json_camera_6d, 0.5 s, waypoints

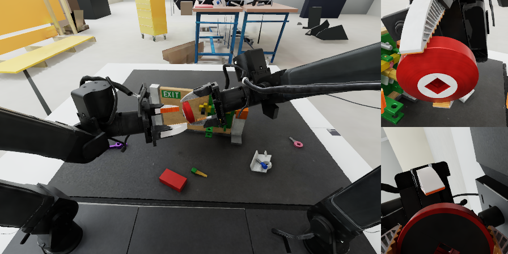R -4 -40 448, -96 25 15, 29 88 38, 60. L -32 -26 439, 96 -14 24, 28 55 -79, 83. Camera 487, 0 -76 -65
{"right": {"position": [-0.004, -0.040, 0.448], "rotation": [0.038, -0.409, 0.912, 0.290, 0.877, 0.382], "gripper": 0.060}, "left": {"position": [-0.032, -0.026, 0.439], "rotation": [0.026, -0.822, -0.569, 0.275, 0.553, -0.786], "gripper": 0.083}}

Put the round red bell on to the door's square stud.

{"right": {"position": [-0.004, -0.040, 0.448], "rotation": [0.037, -0.409, 0.912, 0.292, 0.877, 0.382], "gripper": 0.044}, "left": {"position": [-0.012, -0.037, 0.441], "rotation": [0.000, -0.814, -0.580, 0.289, 0.555, -0.780], "gripper": 0.084}}
